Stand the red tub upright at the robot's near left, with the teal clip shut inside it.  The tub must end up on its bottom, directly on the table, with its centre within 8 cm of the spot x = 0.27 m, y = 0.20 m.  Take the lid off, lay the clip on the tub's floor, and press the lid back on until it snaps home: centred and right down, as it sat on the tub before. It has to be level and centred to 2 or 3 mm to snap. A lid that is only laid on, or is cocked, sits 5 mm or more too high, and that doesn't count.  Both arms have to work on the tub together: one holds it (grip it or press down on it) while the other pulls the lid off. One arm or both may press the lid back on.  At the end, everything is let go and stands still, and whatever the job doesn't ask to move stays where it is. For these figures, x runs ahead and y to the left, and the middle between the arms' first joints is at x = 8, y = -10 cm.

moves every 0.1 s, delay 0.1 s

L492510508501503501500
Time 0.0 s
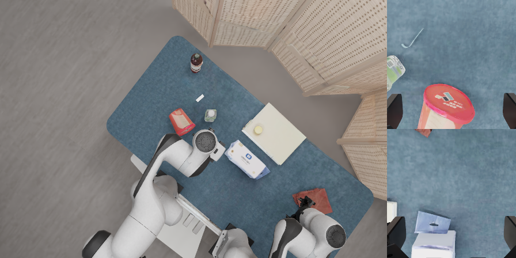C588 R614786173501600500439500421085e541701080 L511790247500600499440499420085e440703154

L484519517503506502500
L482523520503506502500
L483522519503506502500
L483520519503506503500
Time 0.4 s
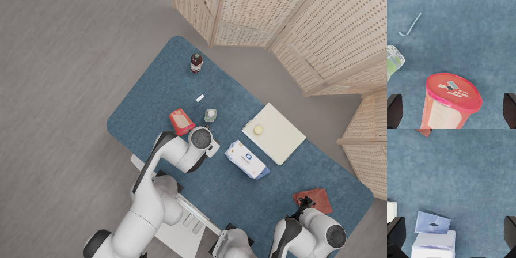C588 R614786173501600500439500421085e541701080 L505797254497600503433500425085e442702157

L483520519503505503500
L483522519503506503500
L483522520504507503500
L483521518503506502500
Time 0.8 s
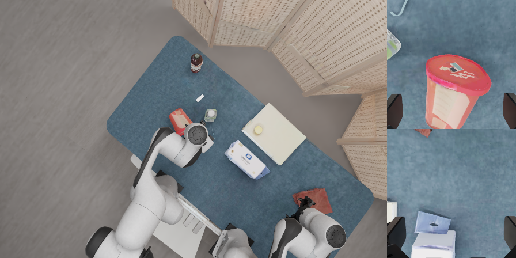C588 R614786173501600500439500421085e541701080 L497806261493599508427500432085e446700161

L483521519503505502500
L484519519503506502500
L484520518503506502500
L490513510502503501500
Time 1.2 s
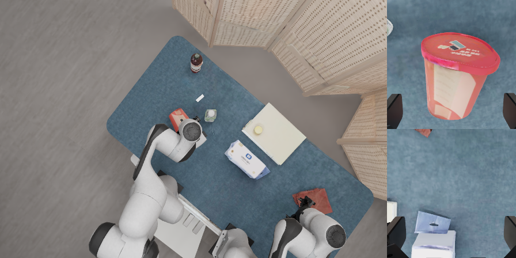C588 R614786173501600500439500421085e541701080 L491814268491599512422500438085e449698166

L493509508502502501500
L493508508502503501500
L491511510501503501500
L492509508501502501500
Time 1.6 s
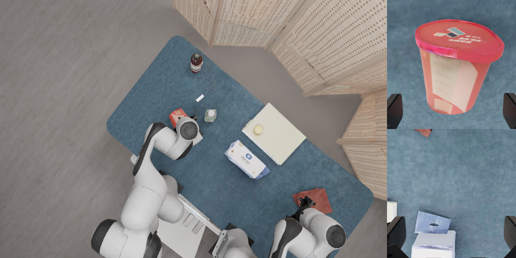C588 R614786173501600500439500421085e541701080 L488818271490598514420500441085e451697170

L495506507
L496505506501502501500
L496506505
L496505505501502501500
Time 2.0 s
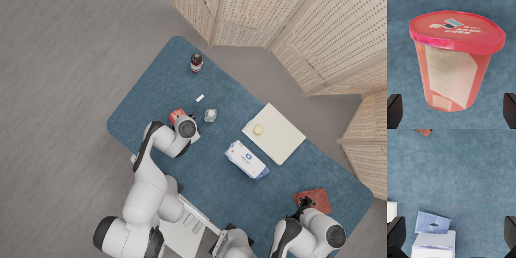C588 R614786173501600500439500421085e541701080 L486820273489598515418500442085e453696173

L495504506
L496504505
L498503503
hold
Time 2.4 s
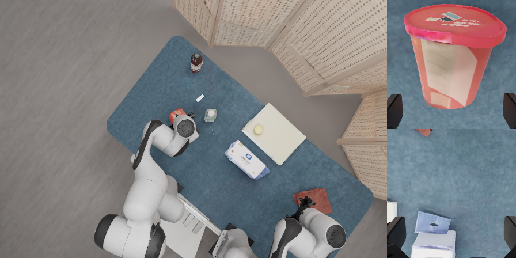C588 R614786173501600500439500421085e541701080 L484821275489598516418500443085e454696174

hold
hold
L496512508501502500500
L491524515
L491524515500502500500
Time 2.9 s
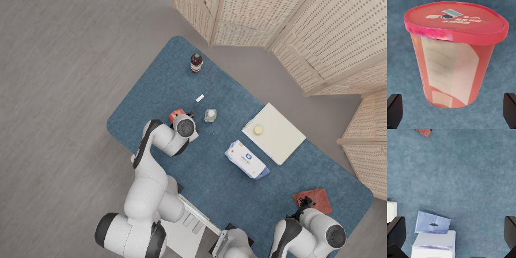C588 R614786173501600500439500421085e541701080 L483826277489598517417500445085e456695179

L492523514
L494520513500502500500
L492523511
L495521508
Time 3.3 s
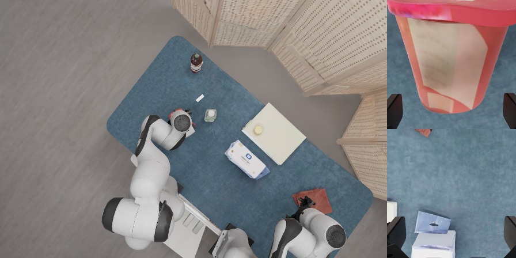C588 R614786173501600500439500421085e541701080 L480836282489598516415500447085e461696191

L498514505
L498514504
L498514504
L498511504
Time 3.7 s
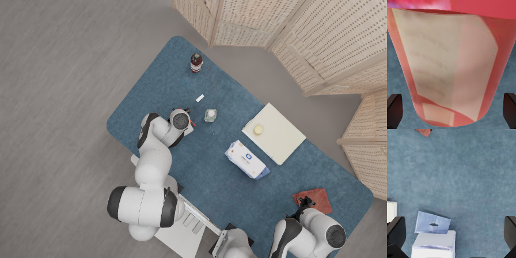C588 R614786173501600500439500421085e541701080 L479841284489598517415500447085e464697199

L499508502
L499505502
L499505502
L498506502
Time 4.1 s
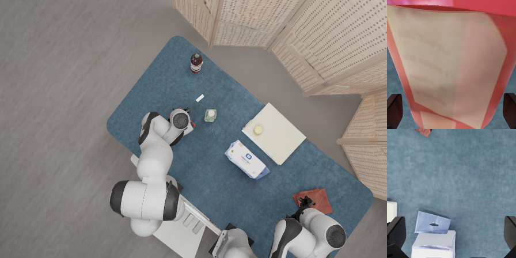C588 R614786173501600500439500421085e541701080 L479844284489598517415500447085e465698204

L498507502
L499506501
L501503501
L500503500
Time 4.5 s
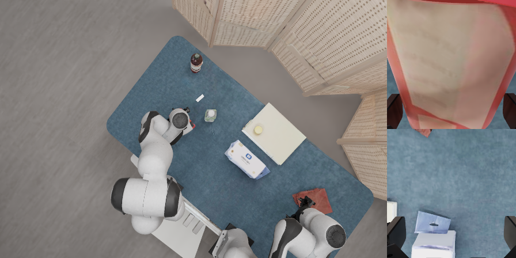C588 R614786173501600500439500421085e541701080 L478845285489598517415500447085e465698205

L500502500
L500502500
L501502500
L501502500
L500502500
L500502500
R486504505499503505460 L501502500500500500460
R472508509499506509460 L501502500500500500460
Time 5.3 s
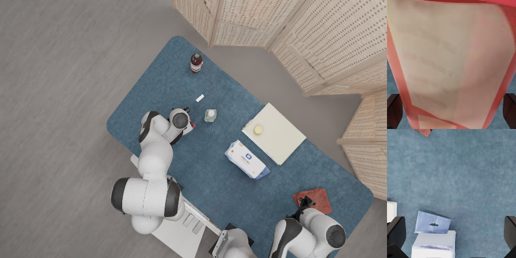C588 R613787173499600500438499422081e541701080 L478845285489598517415500447083e465698205

R468509512499507510460 L501502500500500500460
R470508512499507509460 L500502498500500500460
R469509511498507511467 L500502498500500500460
R470509512498506510476 L500502498500500500460
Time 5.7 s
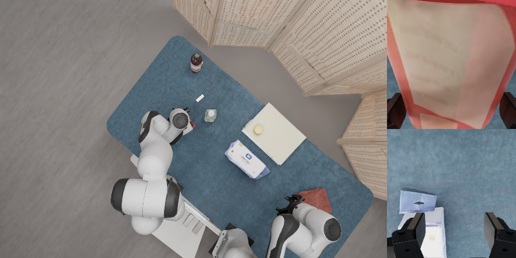C588 R599790178483599499431487429042e543700081 L478845285489598517415500447078e465698205

R471509512499506509486 L500502498
R469508512499507510500 L500502498
R469508511499507510500 L500502498
R470509512498507510500 L500488494494502499490
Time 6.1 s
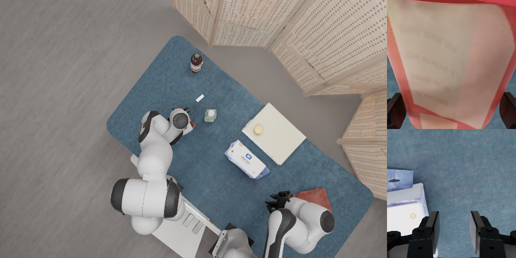C588 R586794182470595499427476436028e546699084 L478845285489598518415500448078e464698202

R469509512499507510500 L499473490489505498490
R469509511499506510500 L500465488487505497490
R470509512499507509500 L500473489489505498460
R469509512498508510500 L500489487488506498460
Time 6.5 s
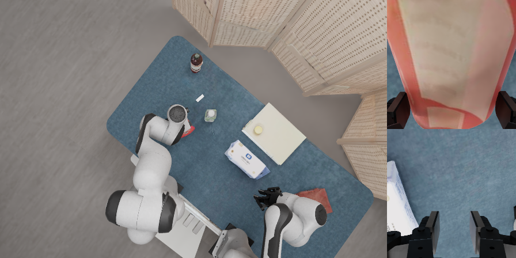C588 R574797186456590501425464444028e549698086 L478834281492600503411494454072e462696194

R470509512499507509500 L501494487488505498460
R470509512499506509500 L500493489488505498490
R469509512499507510500 L500495487488506498490
R470509512499506510500 L501497487489505497490
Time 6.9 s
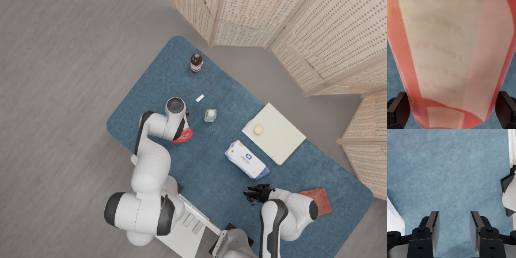C588 R560801191443582505426451453028e551697090 L478832275494599485407489465072e461696194

R471510512499507510500 L500500487489505497490
R469509512499508510500 L500500487488506498490
R469509511499507509500 L500500488488505498490
R469510512499506509500 L501500489488505498490
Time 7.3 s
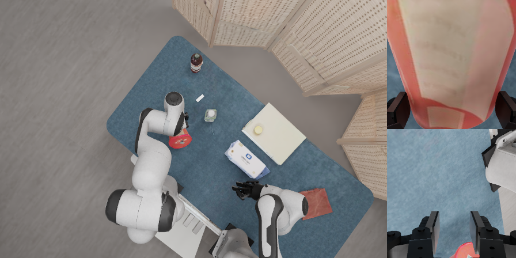C588 R549804195434574510429442461028e554696093 L477833270494596471405486473072e463696197

R469508513499507510500 L500501486488506498490
R471510513499507510500 L500501487489505498490
R470510512499507509500 L501501488489505498490
R468509512499507510500 L500501487488505498490
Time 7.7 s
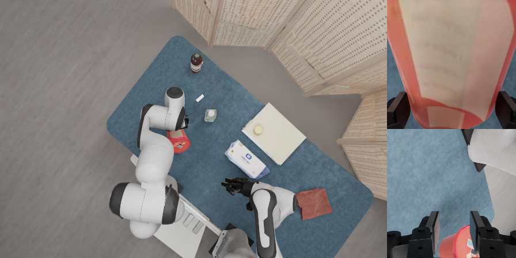C588 R536807200425564515435431469028e556695099 L477833264494590457403485483072e465698202

R470509512499506509500 L500501487488505498490
R470510512499507510500 L500501488488505498490
R470509513499508511500 L500500486487506498490
R471509511500507509500 L500500488489505498490
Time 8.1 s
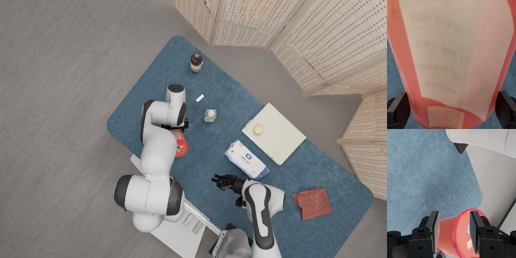C588 R524810205418552522443421477028e558694107 L476834258491581442401485494072e468700208

R471511511499507509500 L501501487489505497490
R470510513499508511500 L500501485487506497490
R475510511499506509500 L500501488488505498490
R476511512499507510500 L501502489488505498490
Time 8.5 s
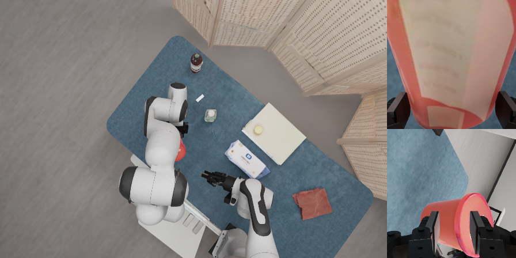C588 R512815208414541530453414483028e559695118 L475836252488571430401488505072e471702215

R473510514499509512500 L500500484486506498490
R478511509500506509500 L500500487489504499490
R481513509499506509500 L500504490489505498490
R482508514499509512500 L499503485486507497490
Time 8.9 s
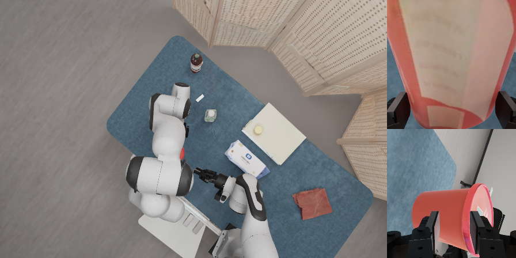C588 R504818213412530538464407489028e559698131 L475836247484559421401492514072e476707223

R477517512499511515500 L498510480482508498490
R480521510498511515500 L499518483483508498490
R489514510499509512500 L500525490489505498490
R493510507500506508500 L500526497496502499490
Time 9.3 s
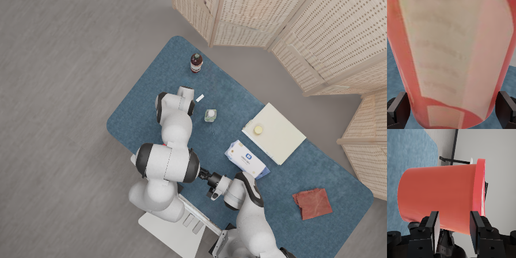C588 R496825217415512551484401496028e560704146 L474845240476541412403499526072e481716233

R495507506499505506500 L500523501
R495506505499504506500 L501517499498500499490
R496506503500503504500 L502515499
R496507504500504505500 L502509500
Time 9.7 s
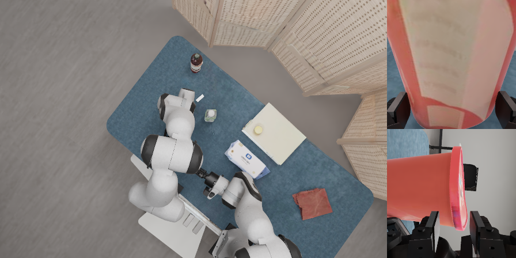C588 R494827218417506555490401497028e561708153 L474852239475539411404500527072e483721238

R496508505499505506500 L501504500
R495508504500504507500 L501500500
R496507504500503505500 L501501500
R497505504500504505500 L501502500
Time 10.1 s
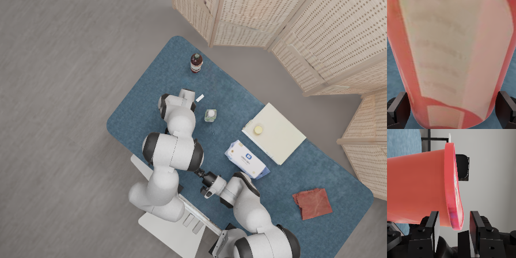C588 R493830220420500559499400498028e562713159 L474854239476540412404500527072e484723239

R497504503500503503500 L501502500
R498502501 L501503500
R500501502 L502505500
L501504499
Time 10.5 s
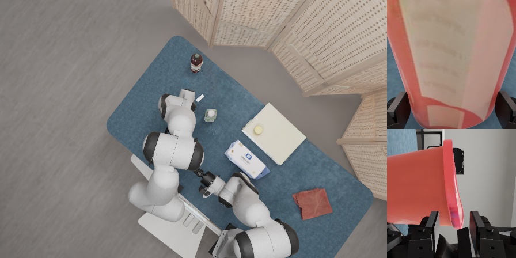C588 R492831220421498561501400498028e562715162 L474855239475539411404500527071e484723240

L501503499
hold
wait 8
R495501500
R490502501
